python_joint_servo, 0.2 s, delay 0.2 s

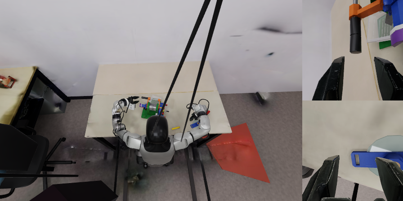R joints -60 -75 56 21 34 76 67, 235 -305 59, -12 21 -97, 27 -94 -23, 42. L joints -45 50 -4 37 -1 -53 -65, 366 150 169, 48 -80 -35, -49 8 -87, 33. Camera -179 24 1119, 49 2 -87, 1 -100 -1
right.servo_j([-1.041, -1.317, 0.977, 0.364, 0.599, 1.322, 1.171])
right.gripper.move(0.042)
left.servo_j([-0.781, 0.866, -0.075, 0.642, -0.011, -0.931, -1.140])
left.gripper.move(0.033)

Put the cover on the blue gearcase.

right.servo_j([-1.147, -1.280, 1.170, 0.445, 0.416, 1.258, 1.245])
left.servo_j([-0.783, 0.872, -0.071, 0.636, -0.010, -0.924, -1.138])
left.gripper.move(0.032)
